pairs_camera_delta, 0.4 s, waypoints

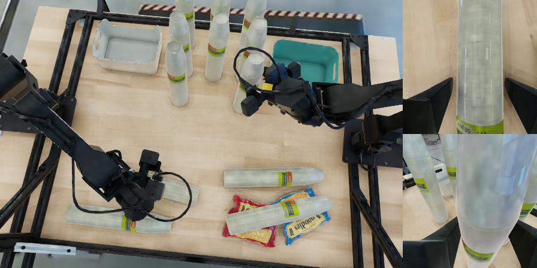R 125 -147 789, -59 -54 60, 77 -60 21, 49. L -123 144 861, 43 21 88, -25 96 -10, 65. Camera 891, 1 -31 -95

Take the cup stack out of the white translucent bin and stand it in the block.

R: position x=+0 y=+0 z=+0 grip=+25 | L: position x=+0 y=+0 z=+0 rotation rx=+0.0 ry=-0.1 rz=+0.0 grip=-41
